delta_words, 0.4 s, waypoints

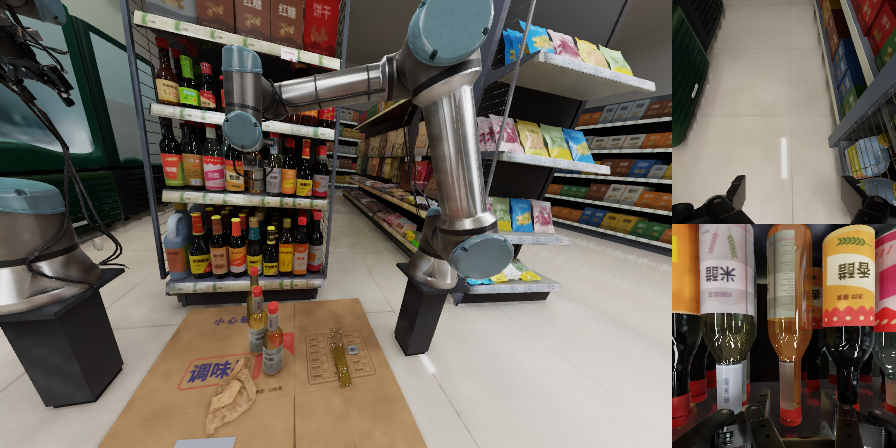R -304 -40 732, -33 0 94, -94 -1 -33, 53. L -892 -80 669, -10 88 46, 98 1 19, 88. Camera 641, 3 31 95, 99 -10 0

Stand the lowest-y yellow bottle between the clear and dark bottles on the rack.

R right 20 near 58 tipaway 0 close 1
